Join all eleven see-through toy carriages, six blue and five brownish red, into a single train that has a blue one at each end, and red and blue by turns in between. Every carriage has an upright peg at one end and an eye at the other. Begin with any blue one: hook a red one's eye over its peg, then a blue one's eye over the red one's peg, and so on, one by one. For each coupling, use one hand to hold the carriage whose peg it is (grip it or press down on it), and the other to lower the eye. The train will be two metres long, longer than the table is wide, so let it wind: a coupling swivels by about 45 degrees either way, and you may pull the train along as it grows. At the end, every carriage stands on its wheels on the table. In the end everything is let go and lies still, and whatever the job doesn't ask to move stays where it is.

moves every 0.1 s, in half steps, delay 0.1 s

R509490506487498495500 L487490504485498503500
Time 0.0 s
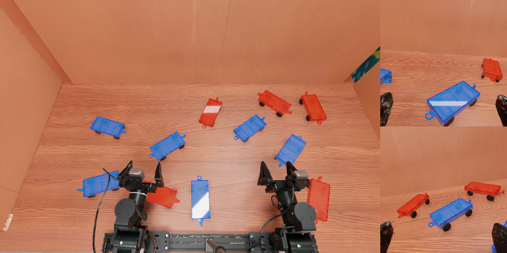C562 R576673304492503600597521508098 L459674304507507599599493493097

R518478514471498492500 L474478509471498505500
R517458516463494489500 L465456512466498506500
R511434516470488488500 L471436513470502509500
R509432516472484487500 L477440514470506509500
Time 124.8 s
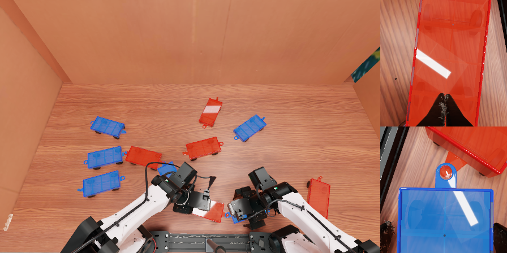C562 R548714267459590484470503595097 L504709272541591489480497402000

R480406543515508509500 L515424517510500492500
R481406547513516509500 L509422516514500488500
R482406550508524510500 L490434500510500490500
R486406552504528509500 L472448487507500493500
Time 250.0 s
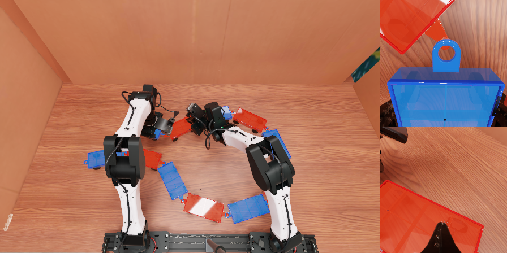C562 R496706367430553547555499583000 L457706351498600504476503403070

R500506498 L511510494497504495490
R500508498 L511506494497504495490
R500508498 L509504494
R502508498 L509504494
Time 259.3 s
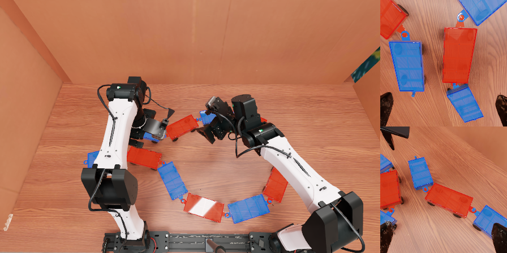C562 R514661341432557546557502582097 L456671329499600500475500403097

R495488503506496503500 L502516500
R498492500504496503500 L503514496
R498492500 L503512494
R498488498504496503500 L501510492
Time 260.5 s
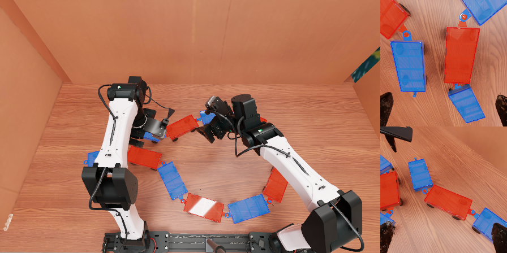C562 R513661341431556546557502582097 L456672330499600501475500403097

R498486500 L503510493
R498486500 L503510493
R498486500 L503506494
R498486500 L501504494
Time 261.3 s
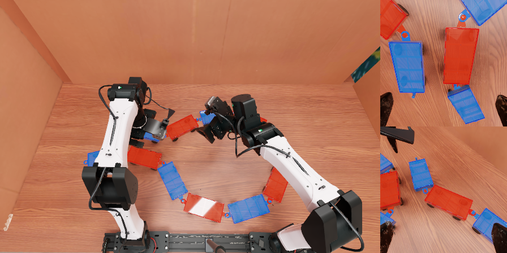C562 R513661341431556546556501583097 L456673330499600500475500403097

R500488500 L501504494
R500488500 L501504496
R500488500 L501502496
R500488500 L503502496
R500488500 L503502496
R500488500 L503502496
R500488500
R500488502
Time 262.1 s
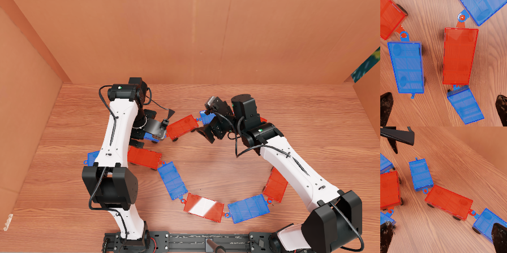C562 R513661341431556546556501583097 L456673329499600499475499403097

R500490500
R500492500
R502496500
R500496500
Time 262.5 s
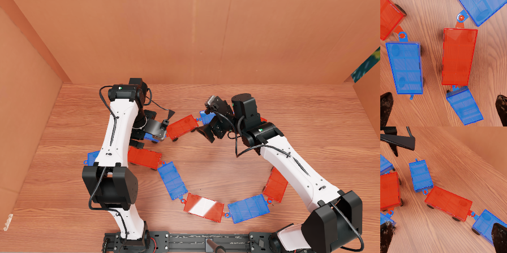C562 R513660341430555546556501583097 L456674329499600499476498403097

R502496500
R500496500
R500496500
R500496500
R500496500
R500496500
R502496500
R500496500
R500496500
R500496500
R502496500
R500496500
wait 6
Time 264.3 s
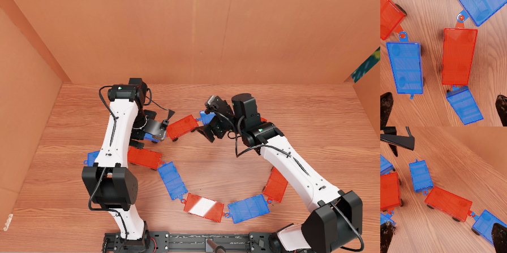C562 R513660341430555546556501583097 L456673329499600499476499403097

done
